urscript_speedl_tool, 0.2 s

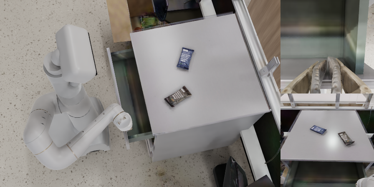R -61 1906 468, 19 98 5, 21 1 -98, 0. Camera 1769, 0 94 33, 100 0 0

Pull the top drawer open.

speedl(in_tool([-0.088, 0.004, -0.007, -0.01, -0.39, 0.00]), a=5)
rq_move(255)
